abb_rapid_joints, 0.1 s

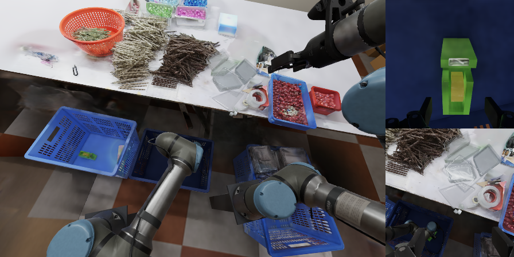R joints -73 -53 -112 -79 84 15, 366 -365 421, 47 2 -88, 0 -100 -2, 88. L joints -128 -193 -64 -35 91 1, 312 -106 -595, -27 21 -94, -63 -78 1, 73. Camera 50 13 739, 42 -16 -89, -19 -98 9
T_ROB_R: MoveAbsJ [-73.5,-53.1,-111.5,-78.9,84.2,15.1], vmax, fine, tool0;
T_ROB_R: g_MoveTo 87.6;
T_ROB_L: MoveAbsJ [-128.3,-193.2,-63.7,-34.6,91.2,0.9], vmax, fine, tool0;
T_ROB_L: g_MoveTo 73.2;

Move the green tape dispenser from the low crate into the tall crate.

T_ROB_L: MoveAbsJ [-128.3,-195.4,-61.0,-35.2,91.2,0.9], vmax, fine, tool0;
T_ROB_L: g_MoveTo 74.2;
